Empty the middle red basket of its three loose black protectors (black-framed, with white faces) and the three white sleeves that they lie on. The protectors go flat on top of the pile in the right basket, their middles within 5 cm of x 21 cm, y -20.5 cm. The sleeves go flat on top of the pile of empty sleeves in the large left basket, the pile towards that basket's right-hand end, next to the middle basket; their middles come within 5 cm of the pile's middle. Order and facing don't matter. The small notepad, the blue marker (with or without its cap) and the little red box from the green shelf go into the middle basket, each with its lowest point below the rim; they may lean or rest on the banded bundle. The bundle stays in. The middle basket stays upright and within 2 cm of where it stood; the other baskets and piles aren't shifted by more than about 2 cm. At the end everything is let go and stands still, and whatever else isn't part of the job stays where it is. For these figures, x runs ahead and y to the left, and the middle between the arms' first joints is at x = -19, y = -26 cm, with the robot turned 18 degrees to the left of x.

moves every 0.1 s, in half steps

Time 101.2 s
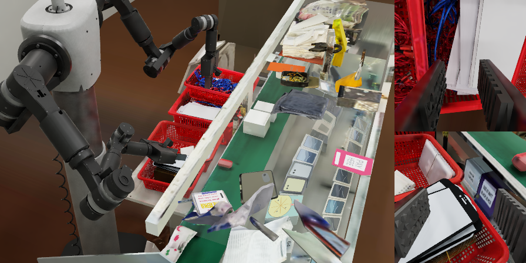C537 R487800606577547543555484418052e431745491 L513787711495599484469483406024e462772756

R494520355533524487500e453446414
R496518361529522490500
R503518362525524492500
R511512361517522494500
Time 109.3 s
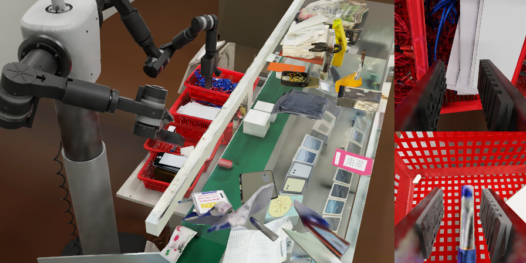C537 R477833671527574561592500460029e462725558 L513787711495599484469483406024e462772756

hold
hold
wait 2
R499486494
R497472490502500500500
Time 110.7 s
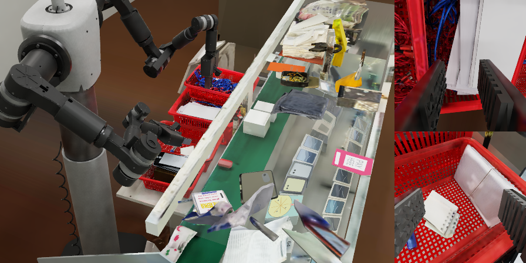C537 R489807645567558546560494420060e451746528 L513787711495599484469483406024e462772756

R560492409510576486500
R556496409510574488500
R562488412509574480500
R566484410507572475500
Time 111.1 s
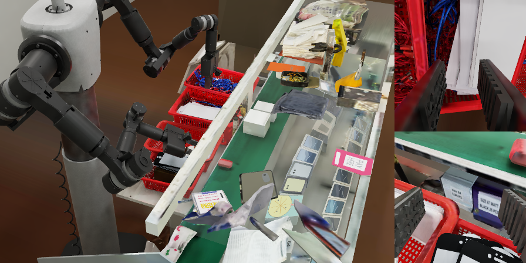C537 R506804620590543497498497400060e440762536 L513787711495599484469483406024e462772756

R556482425504560471500
R551480434497548468500
R537484458494530475500
R521492479496516484500
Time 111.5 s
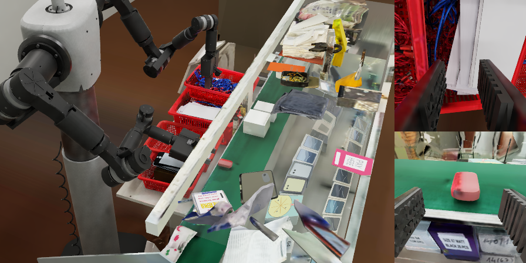C537 R516800607592524468467500406060e437766547 L513787711495599484469483406024e462772756

R509498491499508492500
hold
hold
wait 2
R509504495
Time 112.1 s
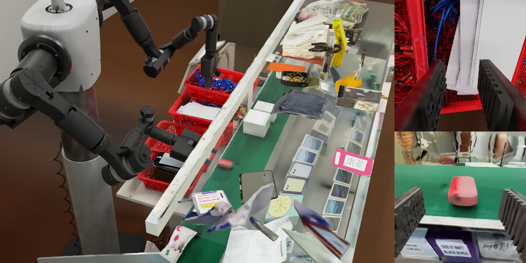C537 R517800606591521466465501406060e437766548 L513787711495599484469483406024e462772756

R519508491
R532512483
R542512480
R542510480
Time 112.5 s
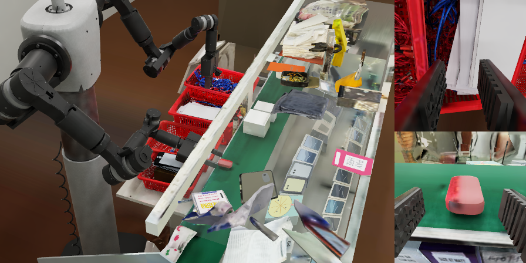C537 R524803604592522466465501406060e438765548 L513787711495599484469483406024e462772756

R540508482
R531506488
R521504491
R509502495500500500494
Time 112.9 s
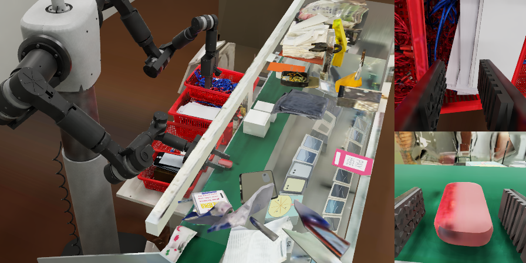C537 R529804602591522466465501406059e439764548 L513787711495599484469483406024e462772756

R502500498500500500494
R500500500500500500487
R500500500500500500487
R500500500500500500487
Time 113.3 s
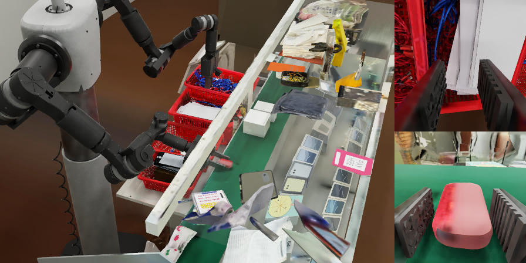C537 R529804602591522466465501406045e439764548 L513787712495599484469483406024e462772756

R500500500500500500487
R500500500500500500487
R500500500500500500487
R500500500500500500487
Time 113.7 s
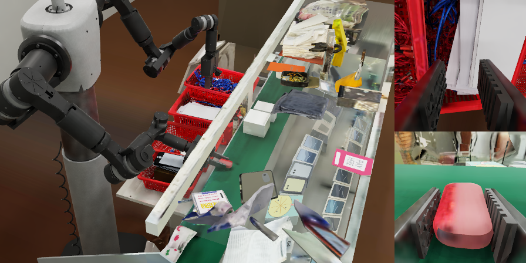C537 R529804602591522466465501406033e439764548 L513787712495599484469483406024e462772756

R500500500500500500494
R496492503500500500494
R491482505500500500494
R472484514500500500504
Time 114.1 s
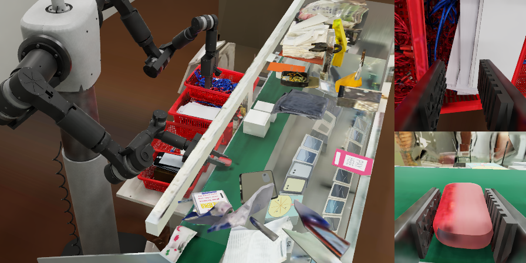C537 R529803602591522466465501406033e439764548 L513787712495599484469483406024e462772756

R455490523
R441492537501486504500
R432490548499472508500
R450492544500452514500
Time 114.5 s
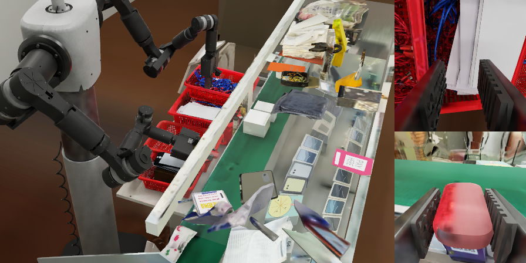C537 R515800612594526481480500402033e439763541 L513787712495599484469483406024e462772756

R471498536499436518500
R477494525497432519500
R477494523497432519500
R473500540493432519500
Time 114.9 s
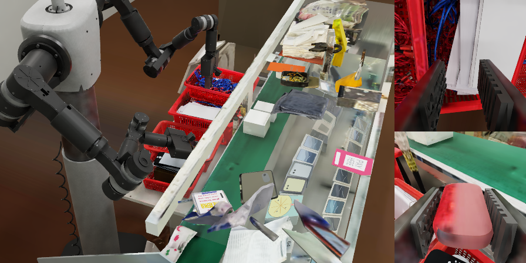C537 R508801622586542530533500405033e445749519 L513787712495599484469483406024e462772756

R469508553489432520500
R465516578485436520500
R461524592480440519500
R456526605480440517500
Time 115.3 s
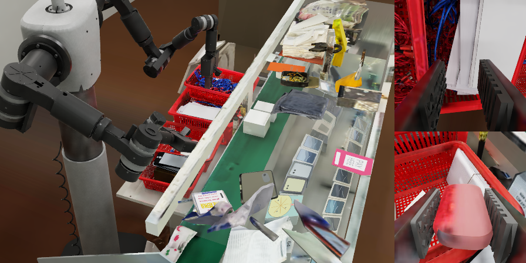C537 R497807640554559559574500432033e456727519 L513787712495599484469483406024e462772756

R456526605478444517500e571378619
R471538595482456513500e554400638
R486548585485468510500
R501564563486480504500
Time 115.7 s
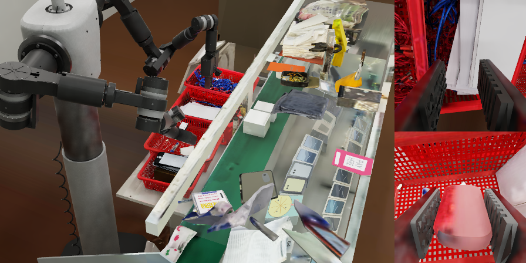C537 R491817658529571564590502456033e466709545 L513787712495599484469483406024e462772756

R511572551490490499500e497510609
R509568537494496501500e490532574
R504562526
R502544514
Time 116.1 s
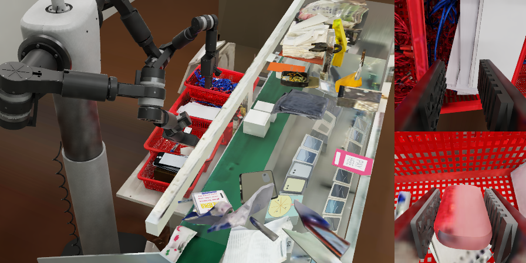C537 R494829663528574562591500458033e466712561 L513787712495599484469483406024e462772756

R497530507
R498516502498500500516
R500500500500500500515
R500500500500500500505
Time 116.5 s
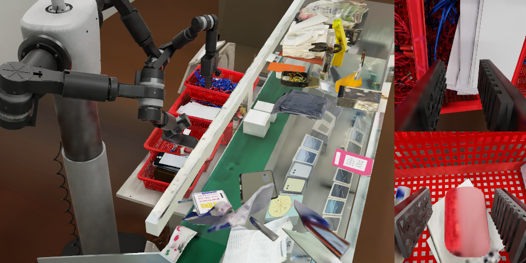C537 R493831665527574562591501459048e465713563 L513787712495599484469483406024e462772756

R506504499
R502504500
hold
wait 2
R497490496
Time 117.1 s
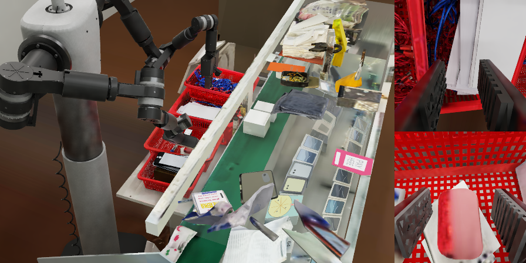C537 R494832664527574561591501459048e465713561 L513787712495599484469483406024e462772756

R497480492502500500500
R492454483506500497500e503508425
R490434473508500497500e504506400
R493420465508504499500
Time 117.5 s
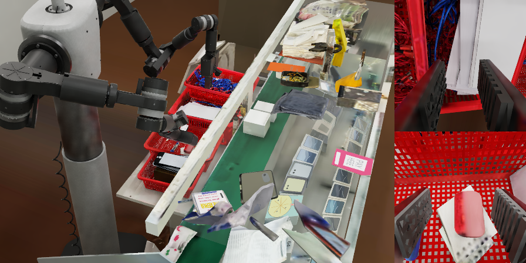C537 R491824662528572564592501460048e466714551 L513787712495599484469483406024e462772756

R494418454506504499500
R494418446502508500500
R497426438498510500500e495468420
R496432440496510503500
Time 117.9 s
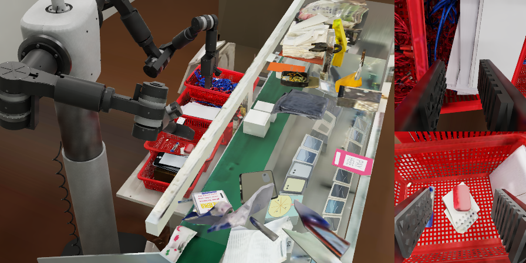C537 R488806650531572562589501454048e465707532 L513787712495599484469483406024e462772756

R499444437492514503500
R502460455494510501500
R500474474498504500500
R500488486
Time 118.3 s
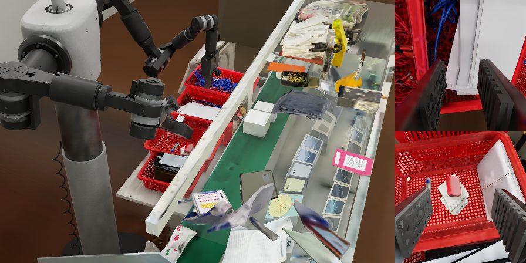C537 R488799642534574558586500449048e465701526 L513787712495599484469483406024e462772756

R501496496
hold
hold
hold
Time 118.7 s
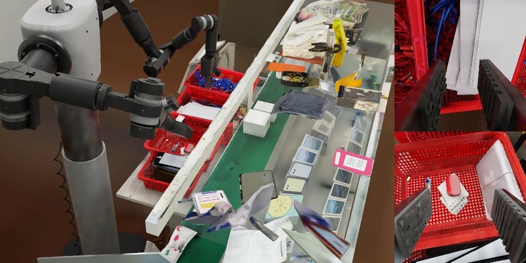C537 R488799641534574558586501449048e465700525 L513787712495599484469483406024e462772756

hold
hold
hold
hold
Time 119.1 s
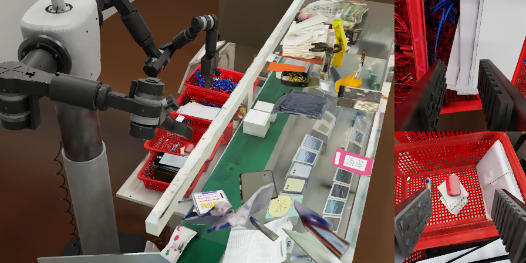C537 R488799641534574558586500449048e465700525 L513787712495599484469483406024e462772756

hold
hold
hold
hold
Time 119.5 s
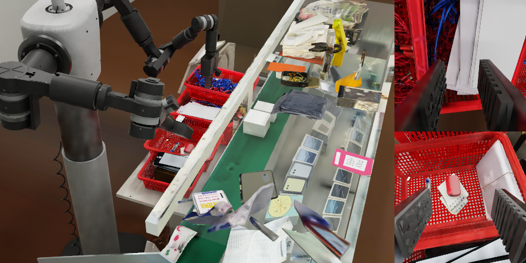C537 R488799641534574558586500449048e465700525 L513787712495599484469483406024e462772756

done
